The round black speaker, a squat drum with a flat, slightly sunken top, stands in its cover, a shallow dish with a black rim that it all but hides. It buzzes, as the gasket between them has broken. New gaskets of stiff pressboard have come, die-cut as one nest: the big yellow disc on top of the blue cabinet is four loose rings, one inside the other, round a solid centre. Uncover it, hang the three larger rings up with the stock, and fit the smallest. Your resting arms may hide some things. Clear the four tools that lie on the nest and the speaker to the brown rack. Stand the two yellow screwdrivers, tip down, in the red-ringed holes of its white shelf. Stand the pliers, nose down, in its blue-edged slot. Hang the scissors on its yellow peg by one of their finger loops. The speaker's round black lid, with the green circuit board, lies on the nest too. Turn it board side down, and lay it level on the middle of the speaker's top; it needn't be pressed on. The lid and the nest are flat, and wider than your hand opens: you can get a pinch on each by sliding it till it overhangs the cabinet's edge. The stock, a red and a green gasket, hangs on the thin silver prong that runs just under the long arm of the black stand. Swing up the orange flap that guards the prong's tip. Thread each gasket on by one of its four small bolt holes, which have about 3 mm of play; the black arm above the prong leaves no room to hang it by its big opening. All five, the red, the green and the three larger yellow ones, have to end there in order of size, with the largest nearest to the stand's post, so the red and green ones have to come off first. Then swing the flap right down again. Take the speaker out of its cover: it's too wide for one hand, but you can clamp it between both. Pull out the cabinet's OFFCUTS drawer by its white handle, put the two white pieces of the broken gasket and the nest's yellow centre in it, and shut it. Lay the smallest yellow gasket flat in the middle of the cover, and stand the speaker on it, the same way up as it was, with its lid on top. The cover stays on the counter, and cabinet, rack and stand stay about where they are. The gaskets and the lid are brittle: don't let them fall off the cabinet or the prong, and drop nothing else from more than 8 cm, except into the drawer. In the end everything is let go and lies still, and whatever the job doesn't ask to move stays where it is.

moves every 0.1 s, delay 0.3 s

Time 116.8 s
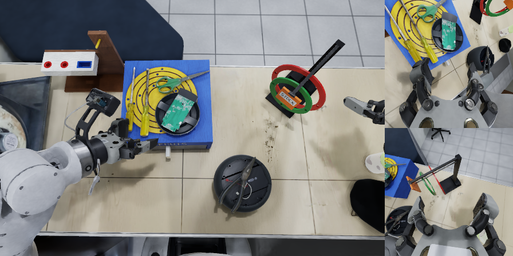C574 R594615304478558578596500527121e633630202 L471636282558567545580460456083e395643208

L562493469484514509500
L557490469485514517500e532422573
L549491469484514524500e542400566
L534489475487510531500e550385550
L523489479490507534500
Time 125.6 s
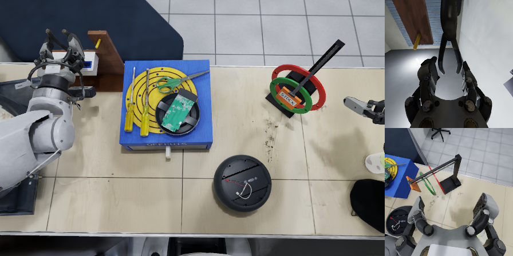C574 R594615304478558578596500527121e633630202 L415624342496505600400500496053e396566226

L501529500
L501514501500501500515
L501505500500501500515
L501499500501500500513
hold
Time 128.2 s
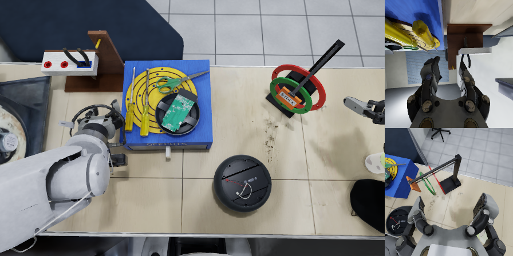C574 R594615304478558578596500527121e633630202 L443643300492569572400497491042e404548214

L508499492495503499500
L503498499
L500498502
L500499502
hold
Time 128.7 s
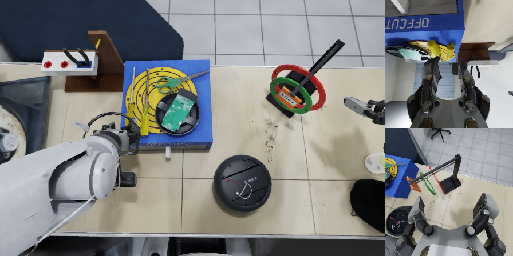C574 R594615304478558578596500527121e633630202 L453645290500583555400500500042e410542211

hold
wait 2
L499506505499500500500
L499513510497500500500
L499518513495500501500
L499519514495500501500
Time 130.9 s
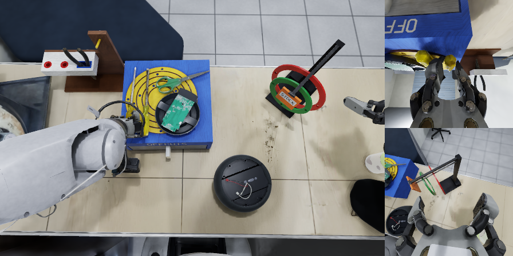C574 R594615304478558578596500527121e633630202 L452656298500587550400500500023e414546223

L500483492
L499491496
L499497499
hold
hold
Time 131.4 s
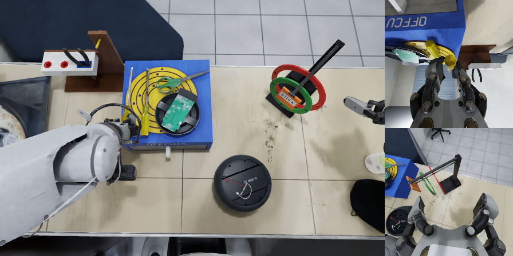C574 R594615304478558578596500527121e633630202 L452647293500587550400500500023e412542214

hold
L497496499499495497490
L494493499498491494490
L491488501497485488490
L489484501495481485490
L486480505495477482490
L484478508496475480490
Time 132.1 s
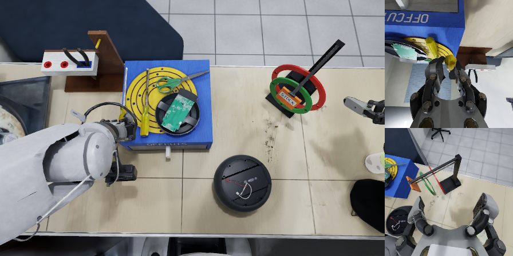C574 R594615304478558578596500527121e633630202 L451645292502588548401507491023e410543212

L481477511496474480490
L480477513497474480490
L479476517498474480490
L479476519497475480490e496501491
L478475522498474480490e501497493
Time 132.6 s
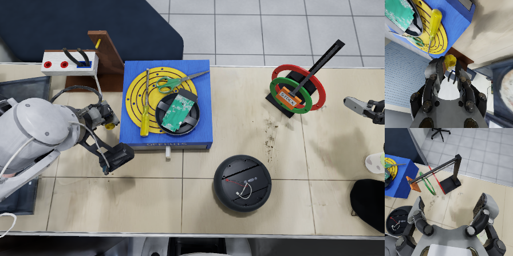C574 R594615304478558578596500527121e633630202 L443636295512590542421534449023e400548205

L475475523499474481490
L475476523499474481490
L475476524499474481490e504496500
L475476525499474481490e507493502
L473476527500473482490
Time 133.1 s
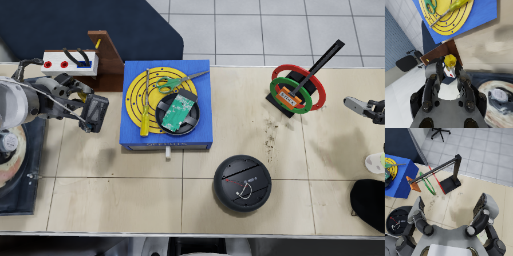C574 R594615304478558578596500527121e633630202 L433624304524585547469552421023e397550201

L474478527500473482490
L475480525500474482490
L476482525501474482490
L477484525501473482490
L478486524502473482490
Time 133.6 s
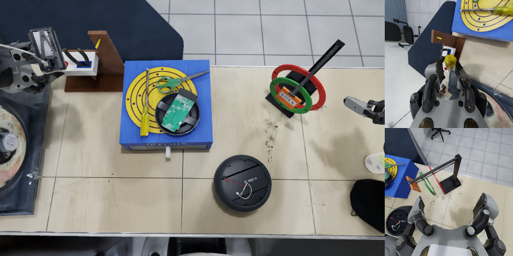C574 R594615304478558578596500527121e633630202 L421612317528576559528552419023e398548202

L479487523502474482490e495506504
L481491521502475482490e492509504
L483492521504475481490
L485497519504475481490
L486500518504475480490
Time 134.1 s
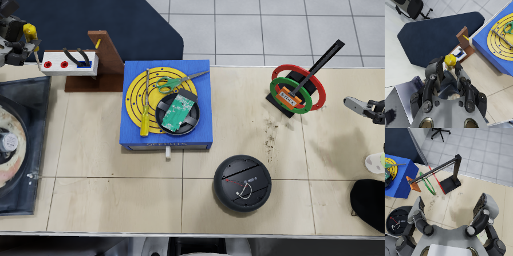C574 R594615304478558578596500527121e633630202 L410604329519565573577536448023e399549205

L490504515504478482490
L492506513504481484490
L495507509503487488490e490513505
L497506507503491492490e491512503
L500502504502496496490
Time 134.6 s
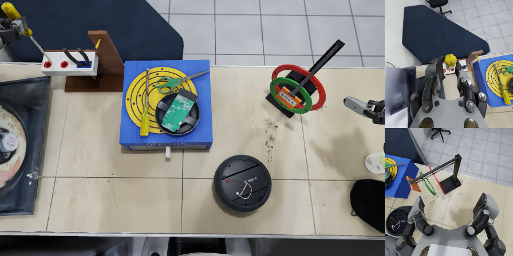C574 R594615304478558578596500527121e633630202 L401603339504554584599508490023e396552208

L502501501
hold
hold
hold
L501505500
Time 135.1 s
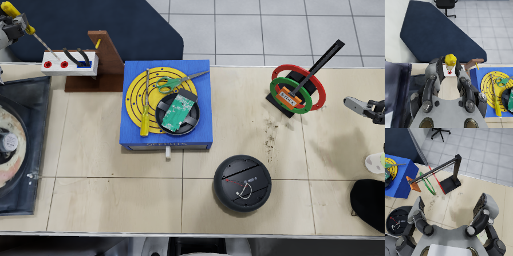C574 R594615304478558578596500527121e633630202 L400605341500552586600498502023e394556209

L501511499
L500515499
L499515499
L499514500
L499514500
L499509500
L499504499
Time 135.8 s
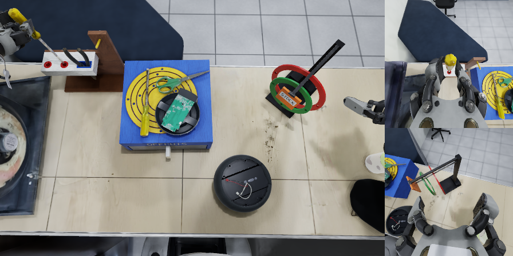C574 R594615304478558578596500527121e633630202 L400610341500551586600498501023e393557210

hold
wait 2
L499510500
L499521500
L500535499
L500541499
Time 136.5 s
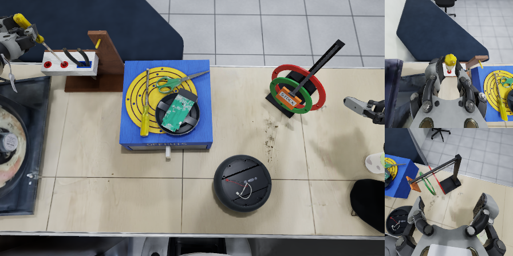C574 R594615304478558578596500527121e633630202 L400613341500551586600498501022e393558211

L500544499
L500544499e492521511
L500536499e492519508
L500528499
L501514500500500499514
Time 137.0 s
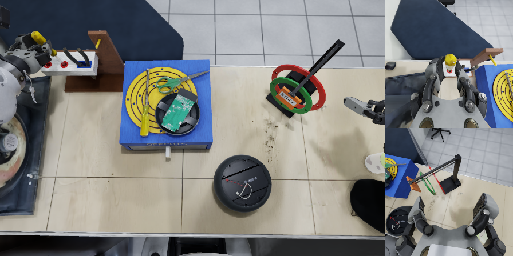C574 R594615304478558578596500527121e633630202 L400630341500551586600499501022e391563215

L500505500500499500514
L500499501500500500511
hold
hold
hold
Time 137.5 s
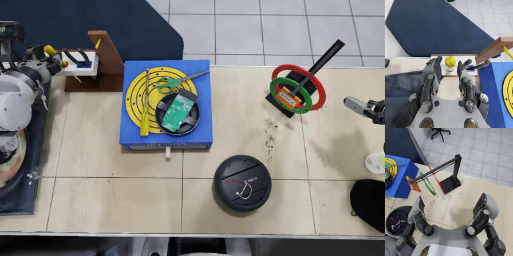C574 R594615304478558578596500527121e633630202 L400639341499551586600498502033e389568217

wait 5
L500494490
L500488480
L503484471498504501512
L506482468496508502512
L512485475494516505508
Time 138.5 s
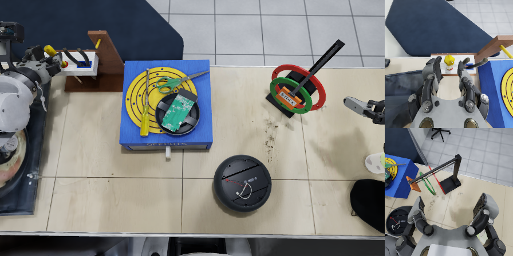C574 R594615304478558578596500527121e633630202 L400637339500552586600499501034e389567215

L517490482492522508500e499495488
L516494485492526511500e501496496
L519495486494528511500
L519498485497528512500
L520500485498529513500
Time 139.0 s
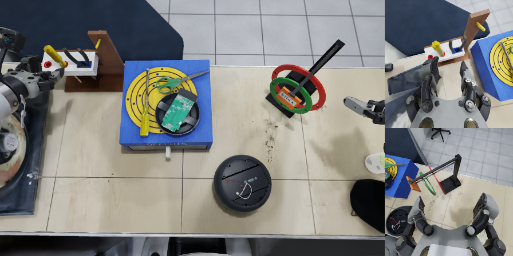C574 R594615304478558578596500527121e633630202 L407632325518562576596507472046e386564204

L519502485500529514500
L519502486503529514500e497506503
L519504486504529514500e494511501
L519504487506528513500
L518504487507527514500
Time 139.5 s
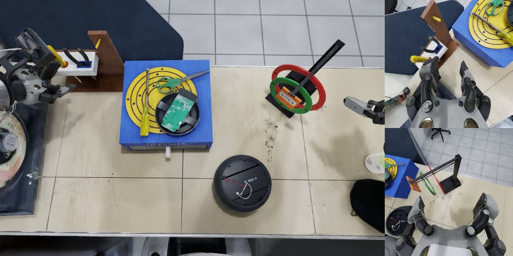C574 R594615304478558578596500527121e633630202 L418632317538573557563525426046e388562205

L519505485507527515500
L519505485508528515500
L518505486508528515500
L517506486508527516500e504494501
L518506486509526517500e507488501
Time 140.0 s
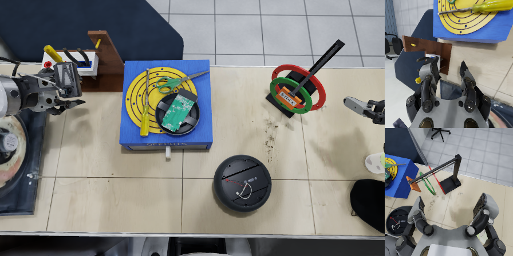C574 R594615304478558578596500527121e633630202 L427634310542579544509545411046e386565206

L518506485509526518500
L518506485509526519500
L519505486509525519500
L521505485509525519500
L523505485509525520500
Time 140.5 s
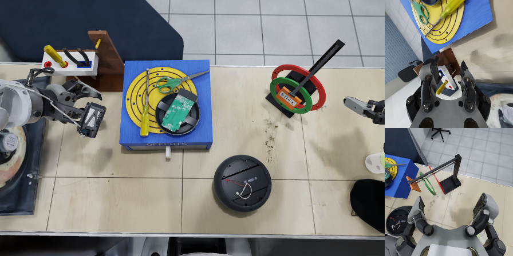C574 R594615304478558578596500527121e633630202 L435637303535585538453552429046e388562207

L525506484509525521500e519478503
L529507483509524523500
L532508482509522524500
L536509482508520522500
L538510482507517520500
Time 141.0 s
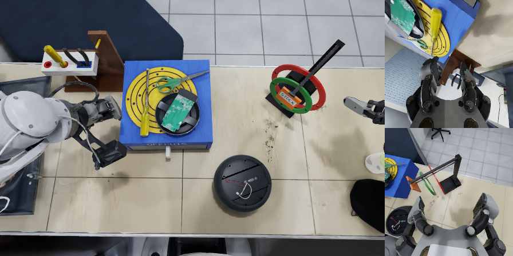C574 R594615304478558578596500527121e633630202 L445640297519589541412534467046e396554208

L532509485505512516500
L525508488503509511500
L513505494501505505500
L505503496e510494501
L500501498e507495498
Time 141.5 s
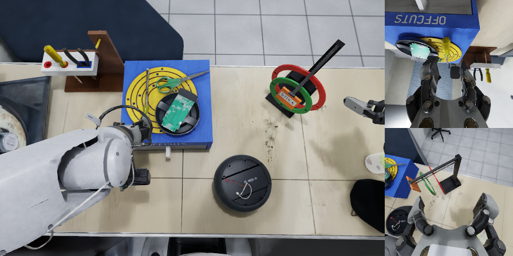C574 R594615304478558578596500527121e633630202 L461643290501587550400503496046e411544215

hold
hold
hold
hold
hold
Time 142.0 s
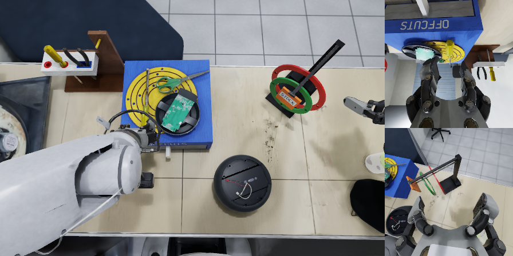C574 R594615304478558578596500527121e633630202 L463644289500586550400500499046e415542217

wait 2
L501507504
L501514508500499500500
L501519510
L502520511e514504519
L501519510e514504517
L498517509500499501500
L499515508
L500514507
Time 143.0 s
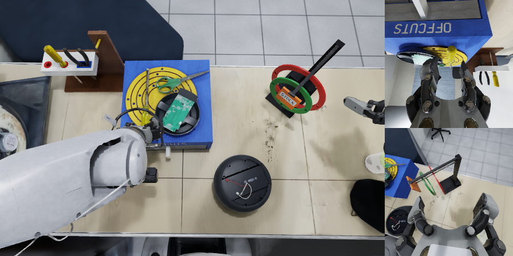C574 R594615304478558578596500527121e633630202 L464651293500586550400501499046e419544223

L500508505500499500460
L499503502500500500460
L500500501500500500467
L500500501500500500479
L500500501500500500479
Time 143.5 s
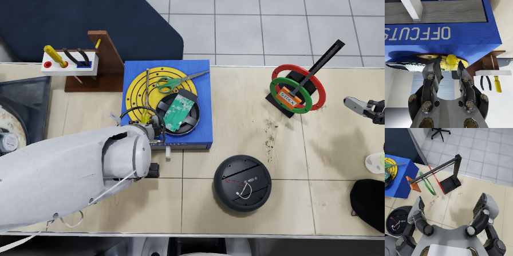C574 R594615304478558578596500527121e633630202 L464657296499586550400500498028e421546229

L500500501500500500479
L500493497
L500487493
L500479490
L501475488
L501478491
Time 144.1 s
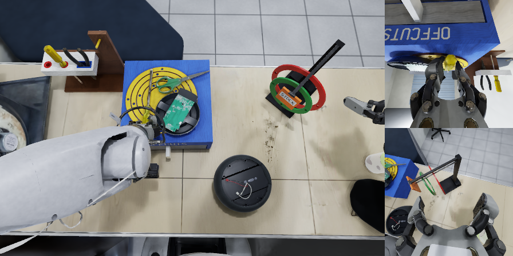C574 R594615304478558578596500527121e633630202 L464656295499587550400500498022e421545227

L501482493
L500490497e502494490
L501496500e504496496
hold
hold
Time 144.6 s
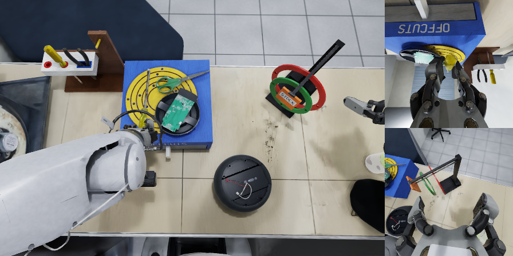C574 R594615304478558578596500527121e633630202 L464647290499587550400500498022e419541219

hold
L495495502499495497490
L490490503498491494490
L483482507497485489490
L478479509495480485490
L473475512495476483490
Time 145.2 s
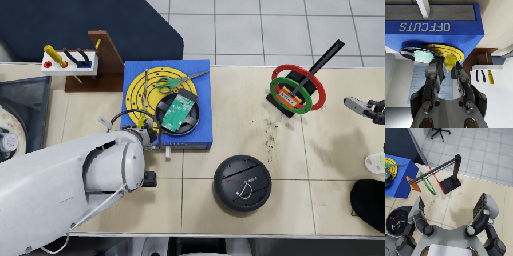C574 R594615304478558578596500527121e633630202 L463646290499587549400503494022e418540217

L471474514495475481490e480505480
L470474516496474480490e483504481
L468474517497473481490
L469476517497474481490
L469477518497474481490
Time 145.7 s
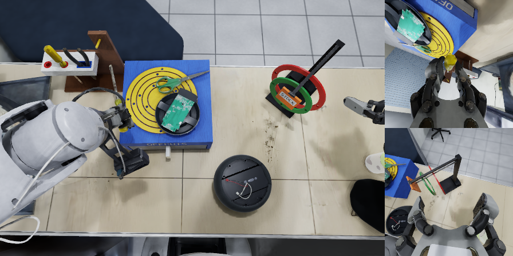C574 R594615304478558578596500527121e633630202 L451636294508591541415527456022e408543209

L468478519498473481490e496501492
L469478520499473481490e501497493
L467478521499473483490
L468479521499473483490
L469480521500473482490
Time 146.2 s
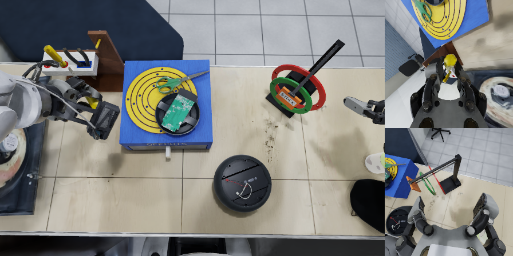C574 R594615304478558578596500527121e633630202 L437624302520588542458547422022e402546203

L469481521501473482490
L469482522502473483490
L470483522502473483490
L472484521502474483490
L472486521502474483490
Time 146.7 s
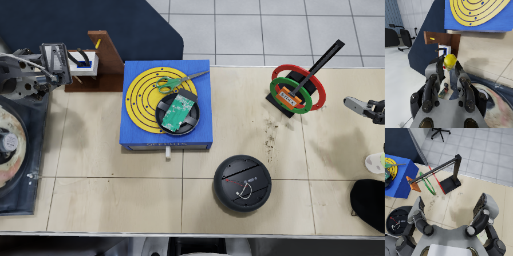C574 R594615304478558578596500527121e633630202 L422614312525581553516551415022e402545202

L473488521503473483490
L473489520504473484490
L475491519504474484490
L476492519505474483490
L478495519505474483490
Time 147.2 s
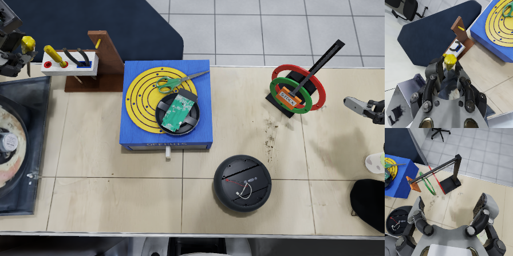C574 R594615304478558578596500527121e633630202 L408606323519570569568541440022e403545203

L479498518506475482490e488512504
L481500518507475483490e486514504
L483502517508475482490
L488505515507479484490
L489508513506482486490
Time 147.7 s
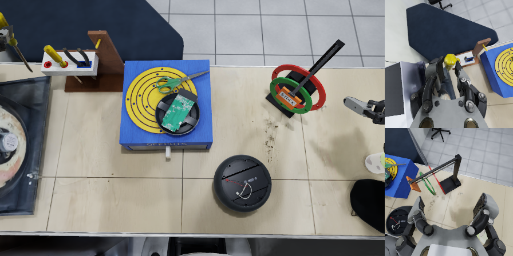C574 R594615304478558578596500527121e633630202 L395602333501558581597519485022e401547205

L492507510505486490490
L495506507504490493490
L499503503502496497490
L501502501
hold
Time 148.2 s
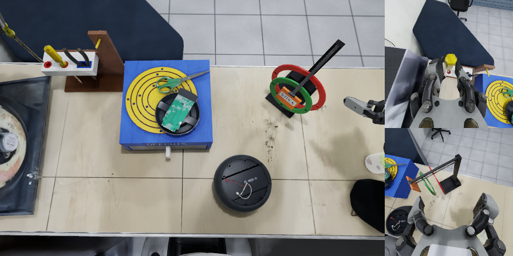C574 R594615304478558578596500527121e633630202 L388604340484550585598495520022e397552208

Le496504499
L500505501
L500510501499500500490
L500515500e501501505
L501514501
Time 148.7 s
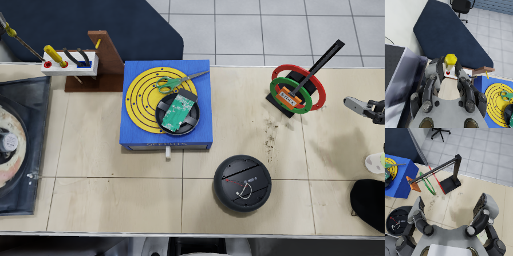C574 R594615304478558578596500527121e633630202 L387605340483549586597494522022e396553209

L500515500
L500514500
L500509500
L500504500
hold
